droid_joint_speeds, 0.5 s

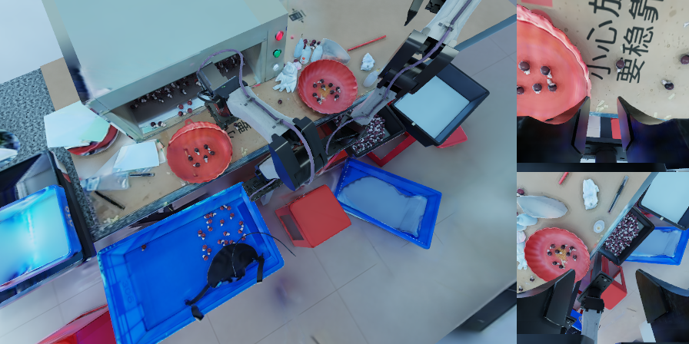R joints -65 85 110 -87 -6 -10, 127 -416 316, 28 -38 -88, -80 -60 0, 87. L joints 9 70 50 -46 1 2, 244 207 111, 40 4 -92, 11 -99 1, 38. Camera -130 302 798, 22 -13 -97, -50 -86 0

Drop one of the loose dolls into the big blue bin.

[0.00, 0.00, 0.00, 0.00, 0.00, 0.00, 0.00, -0.13, 0.37, -0.30, 0.59, 0.02, 0.03, 0.56]
